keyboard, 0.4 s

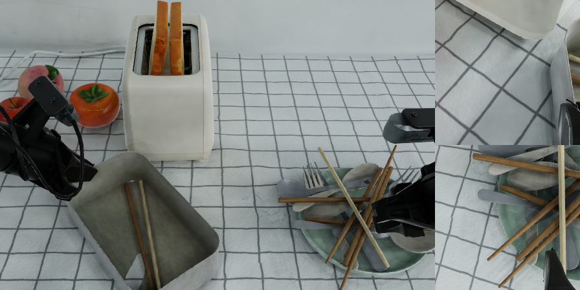R 211 417 325, -29 88 38, 94 18 28, 22. L -173 464 439, 53 74 41, 62 -1 -78, 2. Camera 520, 2 68 73, 100 -2 0

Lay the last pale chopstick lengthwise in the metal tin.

R> a1 f17 w3 L> x2
